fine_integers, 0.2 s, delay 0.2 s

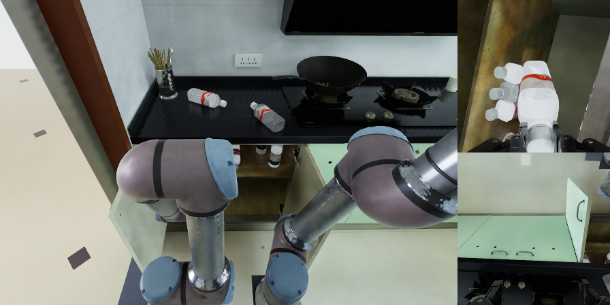R 146 -548 397, 49 -11 -87, 5 99 -10, 88. L 497 24 -111, 91 -10 -41, 42 24 88, 31. Camera -255 -2 583, 75 -2 -66, -2 -100 1
14602,-54803,39716,340,26254,-1501,8755,49667,2404,-11114,13283,15867,7400,3088

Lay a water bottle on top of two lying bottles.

14602,-54803,39717,340,26255,-1502,8760,59834,2598,-20525,13581,9055,9056,0
